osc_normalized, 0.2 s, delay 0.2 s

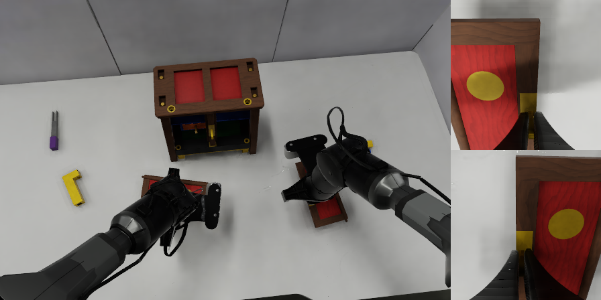R 318 -191 61, 2 0 -100, 18 -98 0, 4. L 315 103 58, 17 15 -97, -97 17 -14, 4. Camera 156 6 760, 37 -4 -93, -9 -100 1

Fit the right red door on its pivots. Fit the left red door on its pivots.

[0.075, 0.072, 0.032, 0.065, -0.204, 0.070, 1.00, 0.015, -0.045, 0.018, -0.169, -0.092, 0.087, 1.00]
